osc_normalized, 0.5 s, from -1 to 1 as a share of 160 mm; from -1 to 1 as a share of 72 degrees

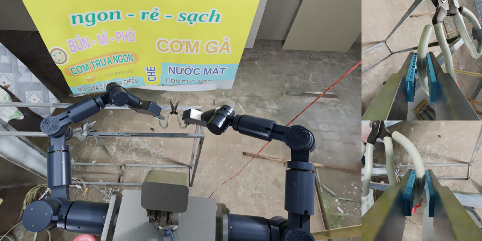R 499 -39 1077, 29 49 -82, 8 -87 -49, 11. L 516 98 1076, 9 -62 -78, -39 -74 54, 11. Camera -82 -36 2047, 52 3 -85, 9 -100 2

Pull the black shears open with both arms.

[0.002, -0.011, -0.111, 0.000, 0.000, 0.000, 1.00, 0.002, 0.000, -0.108, 0.000, 0.000, 0.001, 1.00]
